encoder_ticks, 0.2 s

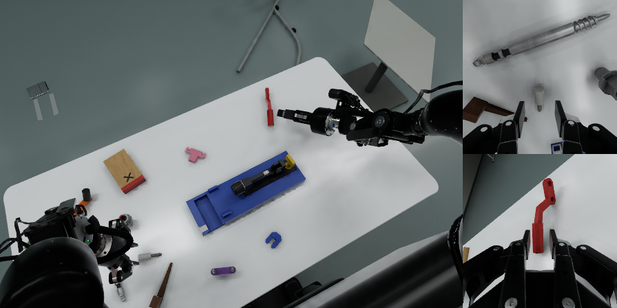R joints 69 -22 -44 55 -6 -14 28, 540 -221 51, 78 38 -50, -6 -75 -66, 29. L joints -101 25 79 -69 -65 -30 34, 349 329 63, -5 -17 -98, 96 -29 0, 41. Camera 136 167 847, 40 -20 -89, -45 -89 0
2835,1799,1544,2676,1985,1886,2371,29,904,2332,2947,1260,1306,1710,2435,41

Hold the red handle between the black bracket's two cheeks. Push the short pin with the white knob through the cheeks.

2832,1809,1546,2661,1986,1891,2369,30,900,2317,2971,1259,1287,1694,2426,42
